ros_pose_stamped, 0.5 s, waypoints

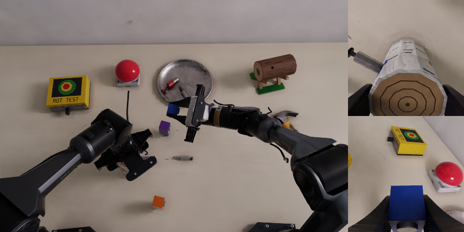R 359 2 158, 33 87 -37, 93 -24 27, 28. L 233 131 115, 1 0 -100, -55 83 0, 70. Camera 1 1 876, 43 0 -90, -2 -100 0
right_pose: {position: {x: 0.3588, y: 0.0022, z: 0.1577}, orientation: {x: -0.605, y: -0.566, z: -0.504, w: 0.244}}
right_gripper: {position: 0.0278}
left_pose: {position: {x: 0.2331, y: 0.1308, z: 0.1146}, orientation: {x: -0.288, y: 0.958, z: 0.000, w: 0.006}}
left_gripper: {position: 0.0699}

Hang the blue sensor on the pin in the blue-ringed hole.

right_pose: {position: {x: 0.2505, y: -0.0026, z: 0.1385}, orientation: {x: -0.578, y: -0.608, z: -0.383, w: 0.387}}
right_gripper: {position: 0.0167}
left_pose: {position: {x: 0.2334, y: 0.1269, z: 0.1146}, orientation: {x: -0.285, y: 0.958, z: -0.003, w: 0.005}}
left_gripper: {position: 0.0495}
